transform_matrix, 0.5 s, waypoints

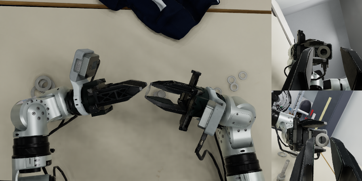R 307 -23 155, 20 91 35, 86 -34 39, 18. L 314 6 156, 14 -93 35, -28 30 91, 35. Camera 241 10 683, 13 0 -99, -3 -100 0
right matrix: -0.473 0.858 0.199 0.307 -0.227 -0.337 0.914 -0.023 0.851 0.387 0.355 0.155; gripper: 0.018
left matrix: 0.949 -0.284 0.139 0.314 0.226 0.301 -0.926 0.006 0.222 0.910 0.350 0.156; gripper: 0.035

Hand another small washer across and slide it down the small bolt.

right matrix: -0.505 0.841 0.193 0.307 -0.240 -0.352 0.905 -0.023 0.829 0.411 0.379 0.164; gripper: 0.000
left matrix: 0.948 -0.292 0.126 0.309 0.221 0.323 -0.920 -0.003 0.228 0.900 0.371 0.164
